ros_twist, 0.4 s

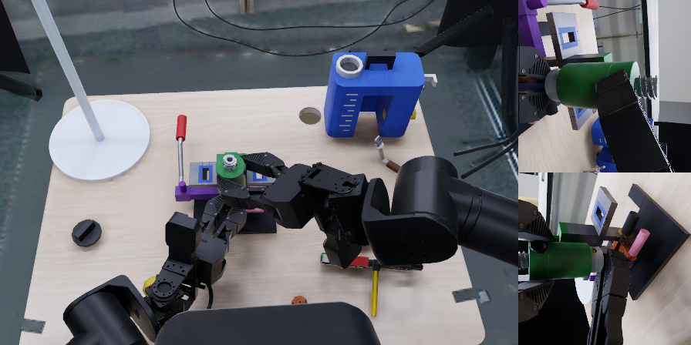R 481 15 177, 62 61 -49, -70 71 1, 48. L 486 23 73, 87 -37 -33, -39 -92 1, 14. Camera 19 0 906, 54 -3 -84, -5 -100 0

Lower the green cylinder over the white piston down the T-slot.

right_twist: {linear: {x: 0.002, y: 0.000, z: 0.003}, angular: {x: 0.01, y: -0.01, z: 0.00}}
right_gripper: {position: 0.006}
left_twist: {linear: {x: 0.000, y: -0.001, z: 0.000}, angular: {x: -0.01, y: 0.00, z: -0.01}}
left_gripper: {position: 0.026}
